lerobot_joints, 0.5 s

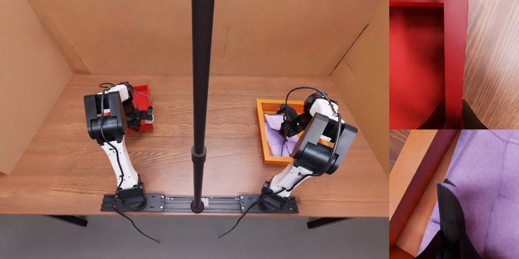R joints -29 94 66 -56 -17 -57, 290 -357 103, 23 21 -95, 48 -87 -7, 11. L joints 11 115 78 -57 0 89, 343 318 38, -5 -2 -100, -98 -22 5, 8. Camera -190 30 845, 55 0 -84, 1 -100 0
{"right_j1.pos": -29.1, "right_j2.pos": 94.0, "right_j3.pos": 65.5, "right_j4.pos": -56.0, "right_j5.pos": -17.3, "right_j6.pos": -56.9, "right_grip.pos": 13, "left_j1.pos": 11.4, "left_j2.pos": 114.5, "left_j3.pos": 78.1, "left_j4.pos": -56.7, "left_j5.pos": 0.0, "left_j6.pos": 88.7, "left_grip.pos": 9}

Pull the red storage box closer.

{"right_j1.pos": -30.3, "right_j2.pos": 94.2, "right_j3.pos": 87.2, "right_j4.pos": -71.6, "right_j5.pos": -16.0, "right_j6.pos": -52.2, "right_grip.pos": 0, "left_j1.pos": 6.5, "left_j2.pos": 111.0, "left_j3.pos": 76.4, "left_j4.pos": -56.2, "left_j5.pos": 0.2, "left_j6.pos": 53.9, "left_grip.pos": 0}
